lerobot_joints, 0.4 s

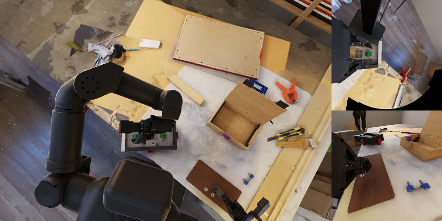R joints 123 -46 -71 -138 -124 28 14, 141 -313 30, 41 57 -71, -42 -57 -71, 0. L joints 63 170 55 -104 5 -77 -71, 232 142 112, -19 47 -86, 92 40 2, 40. Camera 158 -38 957, 27 9 -96, 36 -93 1
{"right_j1.pos": 122.5, "right_j2.pos": -45.5, "right_j3.pos": -71.3, "right_j4.pos": -138.2, "right_j5.pos": -123.8, "right_j6.pos": 27.9, "right_j7.pos": 14.4, "right_grip.pos": 0, "left_j1.pos": 63.0, "left_j2.pos": 169.8, "left_j3.pos": 54.9, "left_j4.pos": -103.5, "left_j5.pos": 4.7, "left_j6.pos": -77.2, "left_j7.pos": -71.0, "left_grip.pos": 37}

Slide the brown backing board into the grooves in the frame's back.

{"right_j1.pos": 122.1, "right_j2.pos": -46.7, "right_j3.pos": -69.9, "right_j4.pos": -137.7, "right_j5.pos": -123.0, "right_j6.pos": 26.7, "right_j7.pos": 14.3, "right_grip.pos": 0, "left_j1.pos": 63.0, "left_j2.pos": 169.8, "left_j3.pos": 54.9, "left_j4.pos": -103.5, "left_j5.pos": 4.7, "left_j6.pos": -77.2, "left_j7.pos": -71.0, "left_grip.pos": 37}
